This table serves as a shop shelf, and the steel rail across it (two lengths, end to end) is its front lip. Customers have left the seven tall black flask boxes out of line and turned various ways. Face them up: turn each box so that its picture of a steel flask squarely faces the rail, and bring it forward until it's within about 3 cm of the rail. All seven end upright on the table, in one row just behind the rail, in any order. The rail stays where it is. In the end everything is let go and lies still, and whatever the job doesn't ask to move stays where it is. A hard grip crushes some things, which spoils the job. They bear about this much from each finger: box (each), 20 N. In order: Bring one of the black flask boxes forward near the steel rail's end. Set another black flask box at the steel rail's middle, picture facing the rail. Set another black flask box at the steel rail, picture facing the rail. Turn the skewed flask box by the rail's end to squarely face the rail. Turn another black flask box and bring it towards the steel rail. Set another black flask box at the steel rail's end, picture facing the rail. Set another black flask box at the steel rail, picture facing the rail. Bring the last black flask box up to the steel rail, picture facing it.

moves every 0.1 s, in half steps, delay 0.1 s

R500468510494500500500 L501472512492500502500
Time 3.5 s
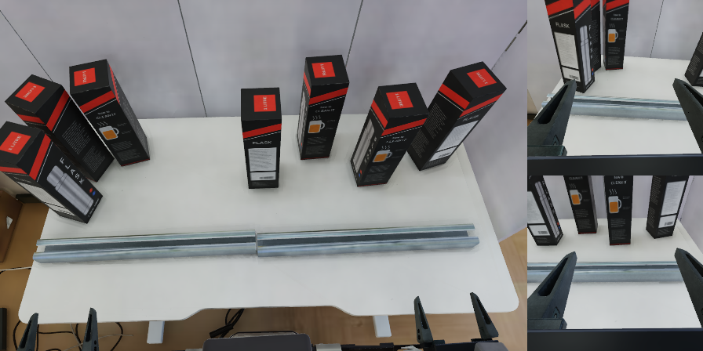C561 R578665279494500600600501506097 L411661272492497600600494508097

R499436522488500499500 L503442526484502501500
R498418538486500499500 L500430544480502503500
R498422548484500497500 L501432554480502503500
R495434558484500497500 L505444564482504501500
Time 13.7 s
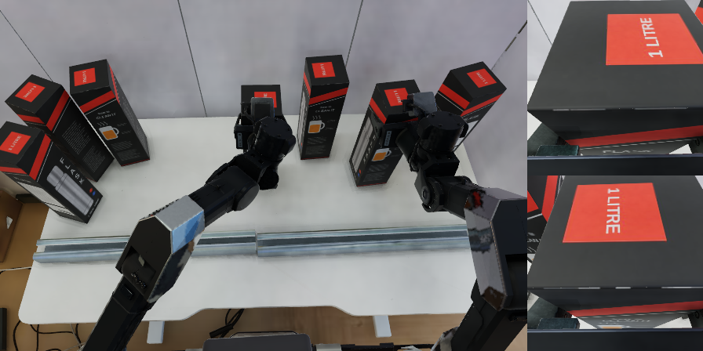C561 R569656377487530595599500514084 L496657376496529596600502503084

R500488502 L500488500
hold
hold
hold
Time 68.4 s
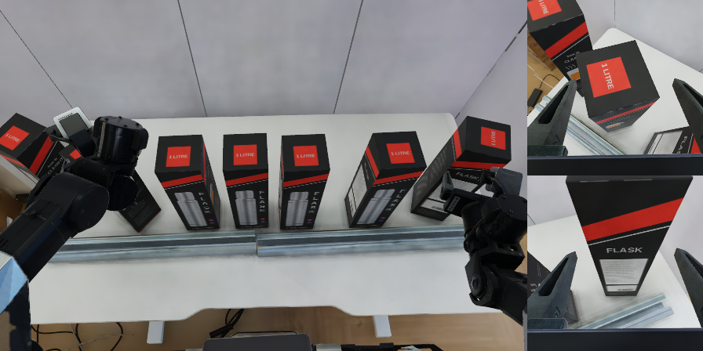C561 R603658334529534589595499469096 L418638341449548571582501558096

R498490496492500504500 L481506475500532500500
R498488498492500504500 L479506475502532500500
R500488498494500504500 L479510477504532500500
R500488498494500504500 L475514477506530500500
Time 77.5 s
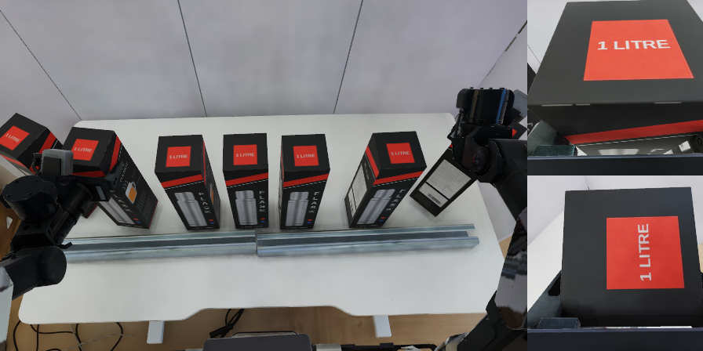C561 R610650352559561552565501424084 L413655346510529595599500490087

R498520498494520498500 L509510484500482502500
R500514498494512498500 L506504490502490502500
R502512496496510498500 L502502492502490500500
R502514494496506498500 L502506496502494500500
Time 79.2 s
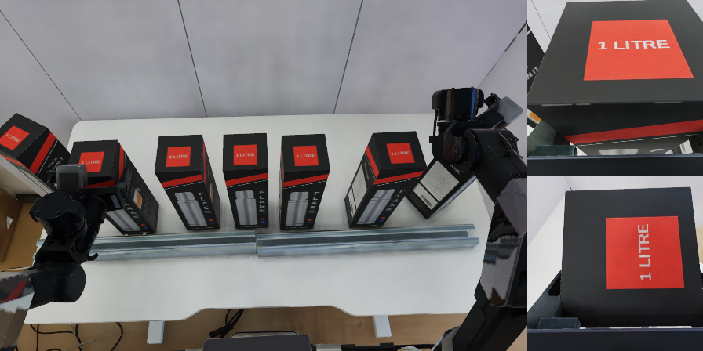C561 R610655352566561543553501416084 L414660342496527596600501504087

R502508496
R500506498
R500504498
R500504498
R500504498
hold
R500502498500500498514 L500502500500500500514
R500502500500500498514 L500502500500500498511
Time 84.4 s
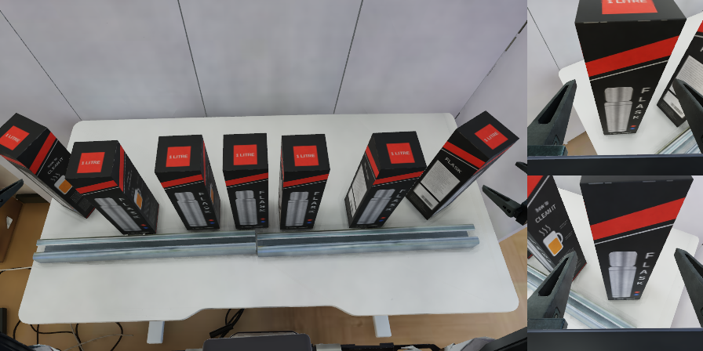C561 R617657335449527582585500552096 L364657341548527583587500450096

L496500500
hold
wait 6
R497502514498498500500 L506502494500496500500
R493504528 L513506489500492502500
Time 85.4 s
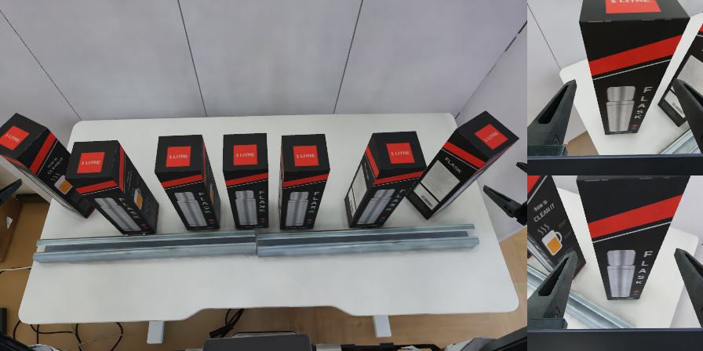C561 R618657336449526582585500553096 L363657341548527584587500451096

R476506547 L527506515500494502500
R463508554 L536502544
R462508544 L538502548
R470510535 L530506542
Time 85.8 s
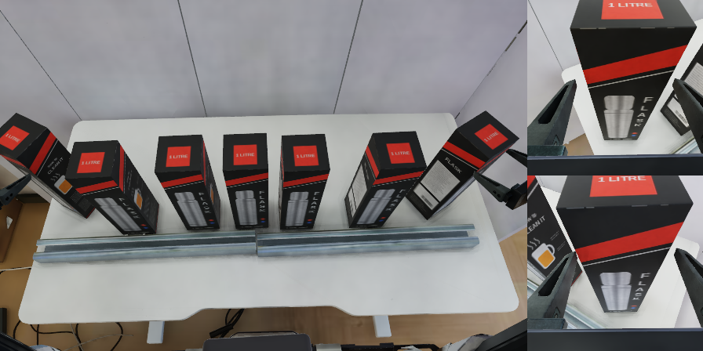C561 R614658344449526582585500553096 L367658345544527586589500454096

R476508531 L522508537
R481508527 L522506533
R483506521 L519506527
R487506517 L515504523
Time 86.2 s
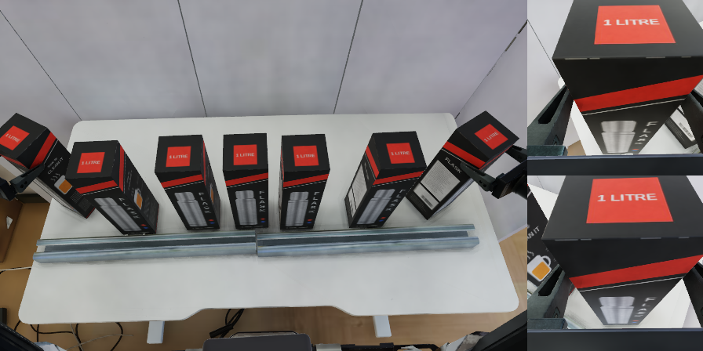C561 R610658350449526582585499553096 L371659351544527586589500454096

R489504513 L513502519
R489504511 L511500517
R489504513 L511500517
R489504513 L509500516
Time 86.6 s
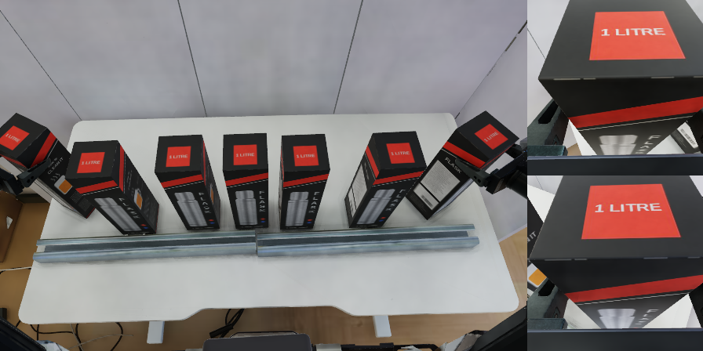C561 R609659353449526582585499553096 L373660354544527585589500454096

R491504512 L511502517
R494502508 L507500512
R496502504 L506500506
L504498504
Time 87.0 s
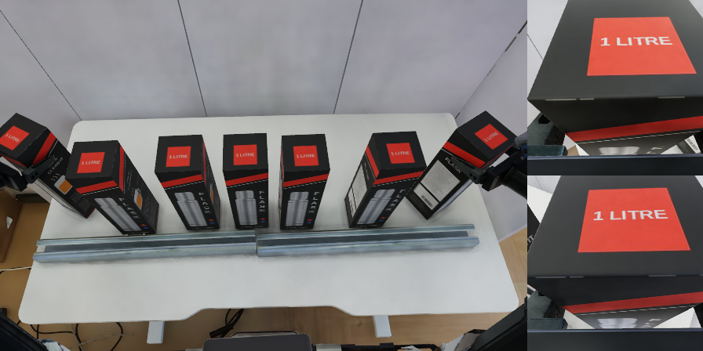C561 R607659354448527581584500554096 L374660357545527585589500454096

L504498502
L504498502
L504498502
hold
hold
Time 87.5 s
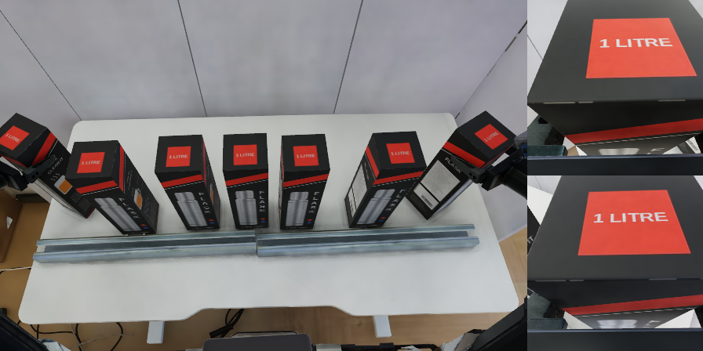C561 R607659355449527582584499554096 L374660357545527585589500454096

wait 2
R500500500500502500494 L500500500500498500494
R500500500500502500494 L500500500500498500494
R498500498500500500488 L502502500500500500488
R500498500500500500488 L500500500500500500488
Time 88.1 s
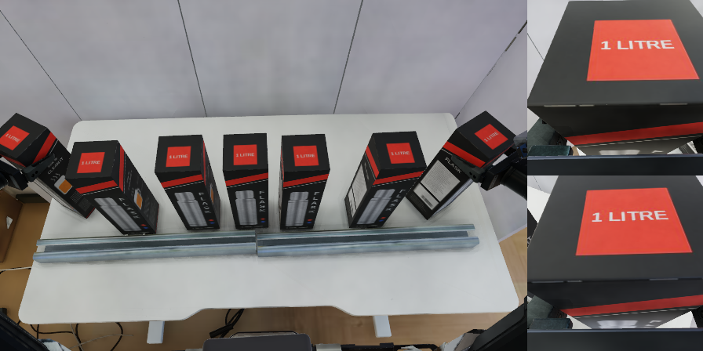C561 R607660355449527582585500553089 L374660357544527586589500454089

R500498500500500500488 L500500500500500500488
R500500500500500500494 L500500500500500500494
R500500500500500500494 L500500500500500500494
R500472500500500500494 L500472500500500500494
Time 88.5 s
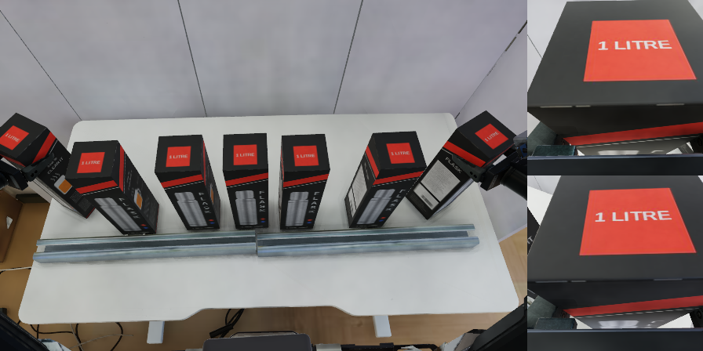C561 R607660355449527582585500553087 L374660357544527586589500454087

R500444500500500500504 L500444500500500500504
R500450500 L500450500
R500458502510498496500 L500458500510502504500
R500470502510498494500 L500470500510502504500
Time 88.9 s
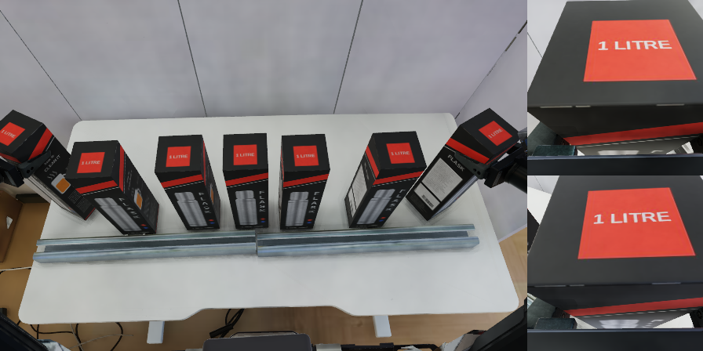C561 R607657354449530581585504552087 L374657357544529585589497455087

R498476500508498496500 L500474500508502504500
R498476500508498496500 L500476500506502504500
R498476500508498496500 L500476500508500504500
R498478502506498498500 L500478500506500504500
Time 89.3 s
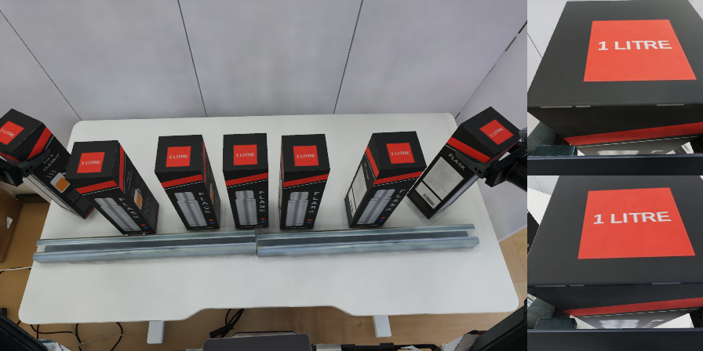C561 R607656354450529581585503552087 L374656357544529585589498455087

R500486502 L500486500
R500494500 L500494500
hold
hold
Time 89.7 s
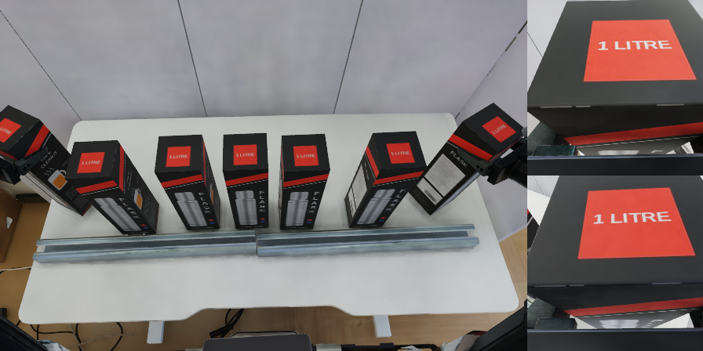C561 R607654355449528582585501553087 L374654357544528586589499455087

hold
R500498496500514500500 L505498484502486500500
R500496490500528500500 L510498468502472500500
R495494486502532498500 L520496459500470500500
R493496484502532498500 L524498459500470500500
R495506484500532498500 L522506461502470500500
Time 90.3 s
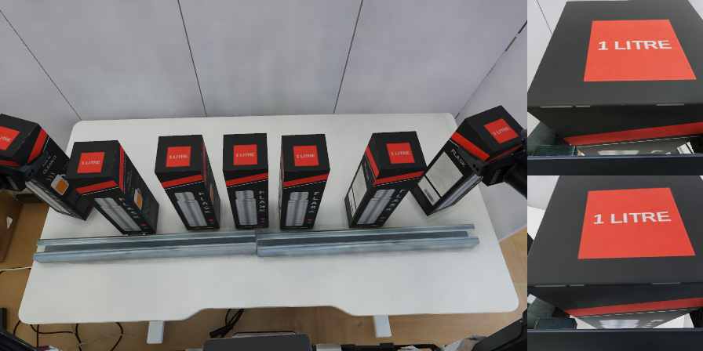C561 R608653353466528590594502535087 L375653352526528592596500473087

R495510482500532498500 L520510461502468500500
R493512482500528498500 L518514463500470500500
R493512484500524498500 L520514469500478500500
R497510486502520498500 L515512477500482500500
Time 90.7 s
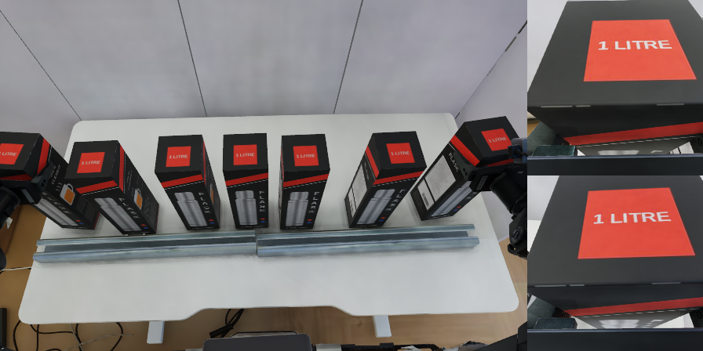C561 R608655350487529595599501513087 L377656344505527596600500495087

R498504492502510498500 L509506488500490500500
R500502494502508500500 L506504492502492500500
R502502496502510498500 L502502494502490500500
R502506498502506498500 L504508496
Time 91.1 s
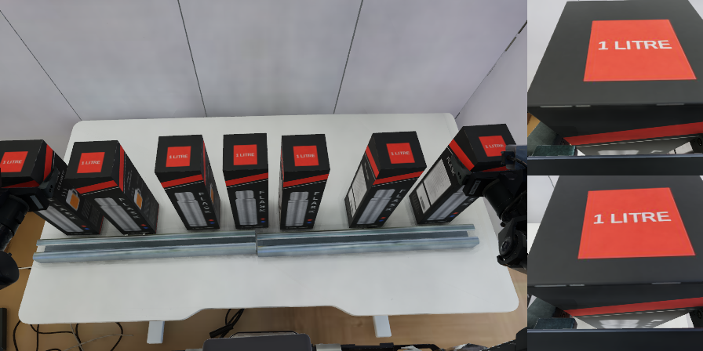C561 R607657348494530595600501505087 L379657341497528596600500503087

R502510500 L502512500
R504512502 L498514502
R504518502 L498520502
R504514502 L498516502
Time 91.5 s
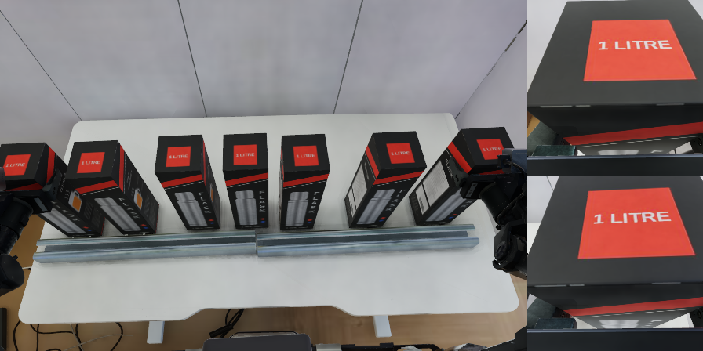C561 R607659347495529596600501505087 L380659341496527596600500504087

R504508502 L498510502
R504504502 L498506502
R504504502 L498506502
R504504502 L498506502
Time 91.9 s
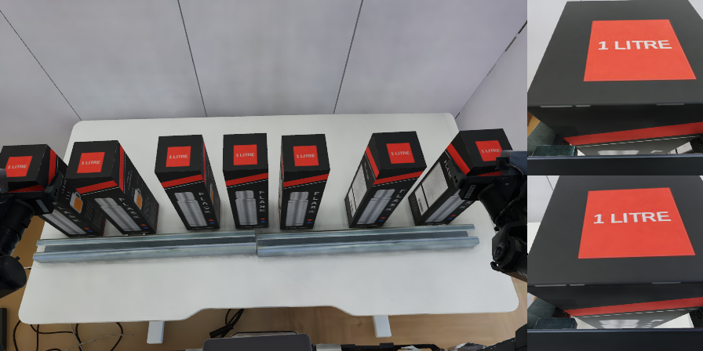C561 R607660347496529596600501504087 L380660341496527596600500504087

R504504502 L498506502
R504504502 L498504502
R504504502 L500504500
R502504500 L500504500
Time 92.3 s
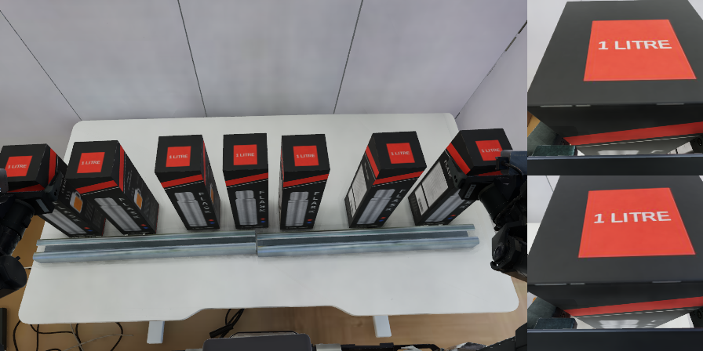C561 R607660347496528596600500504087 L380660341496527596600500504087

L500504500
L500504500
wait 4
R500502500498502500514 L500502500500500500514
R500502500500500500511 L500502500500500500511
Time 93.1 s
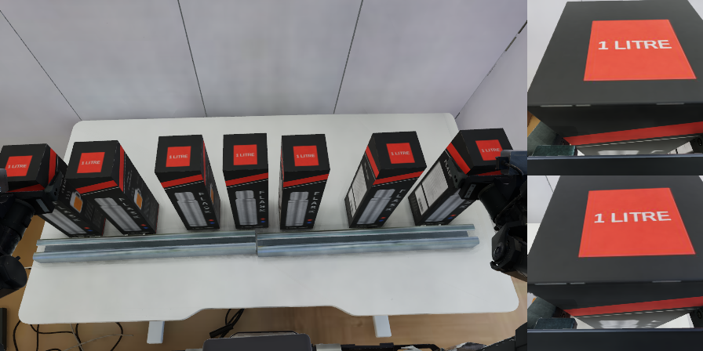C561 R607660348496528596600500504088 L379660341496526596600501504088

R498504500498500500507 L500506498498500500507
R498508498 L500506498
R498508498 L500506498
L500504498
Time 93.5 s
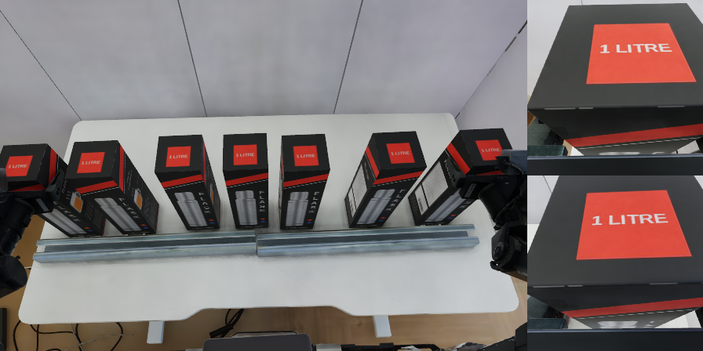C561 R607660348497528596600500504096 L379660341496526597600501504096

R503498488 L497500486
R507498474500500502500 L493498474
R508494452 L494494452
R507496434 L499492434
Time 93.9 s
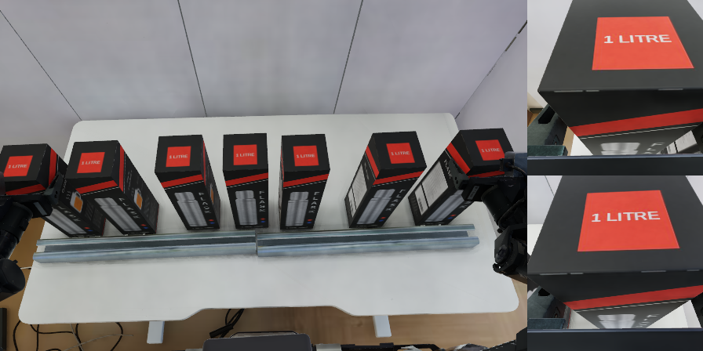C561 R608659345496527596600501504096 L379659338496526596600500504096

R504494428 L502492428
R503494434 L501492434502498500500
R503496446 L501496448
R502498456 L500498456
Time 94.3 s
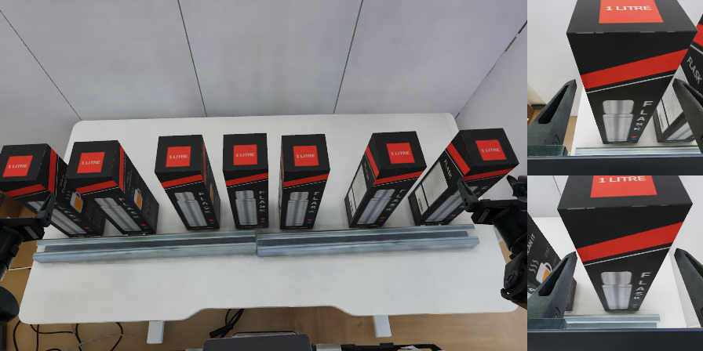C561 R608657332496527596600501504096 L380658326496525597600500504096

R502500464 L502498464
R501500470 L500496468
R501500474 L499498474
R501500480 L499498480
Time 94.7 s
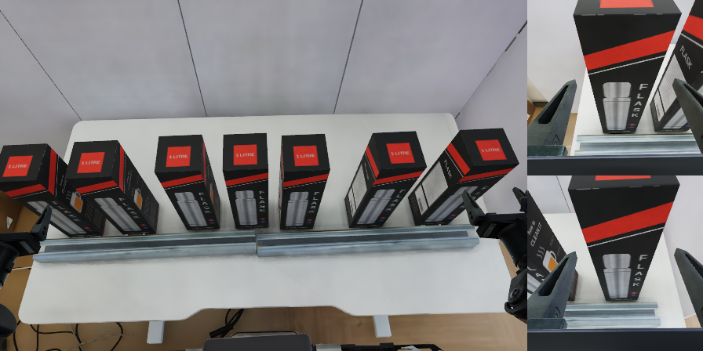C561 R608656326496527596600501504096 L380657319496525597600500504096

R501502482 L501500482
R501502482 L501500482
R501502482 L501500482
R501502484 L499500482
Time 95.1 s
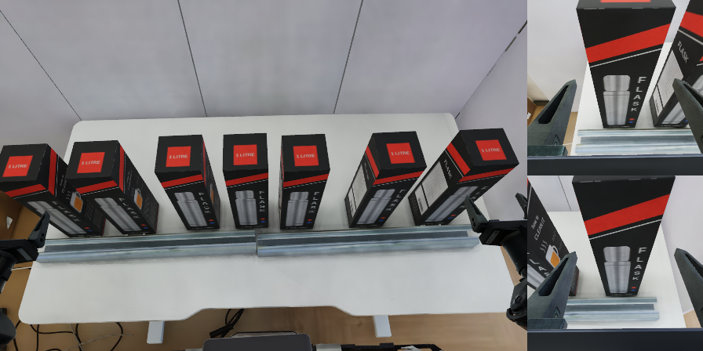C561 R608656323496527596600501504096 L380657316496525597600500504096

R501502488 L498500490
R500502494 L498500496
hold
hold
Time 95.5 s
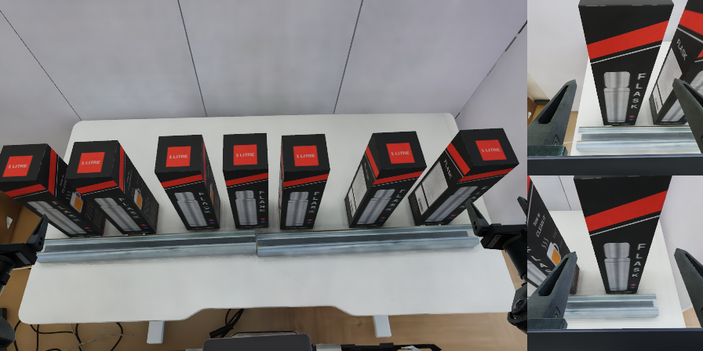C561 R608656321497527596600501503096 L380657315496525597600500504096

hold
hold
hold
hold
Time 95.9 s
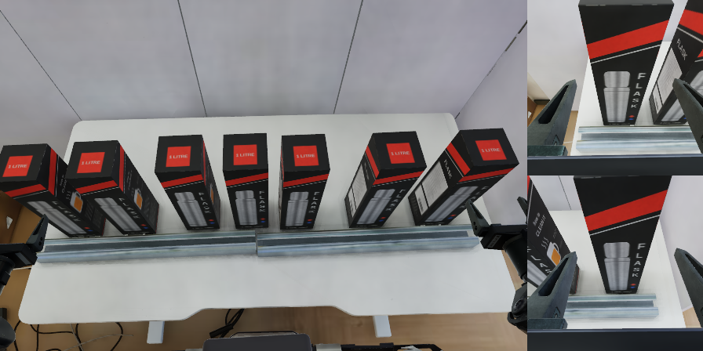C561 R608656321497527596600501503096 L380657314496525597600500504096

hold
hold
hold
hold
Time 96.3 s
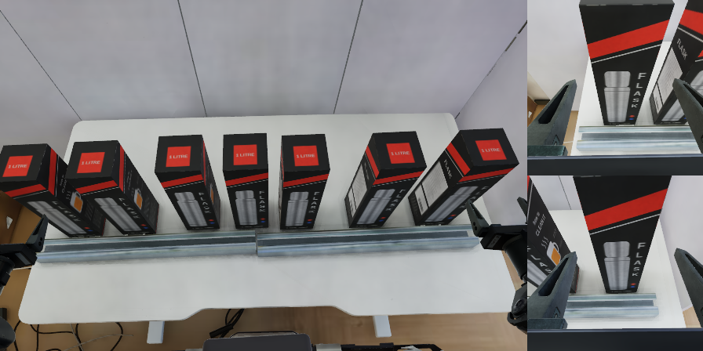C561 R608656321497527596600501503096 L380657314496526597600500504096

hold
hold
hold
hold
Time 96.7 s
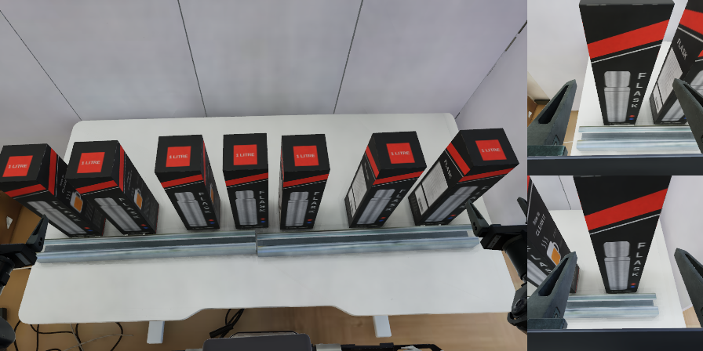C561 R608656321497527596600501503096 L380657314496526597600500505096

done
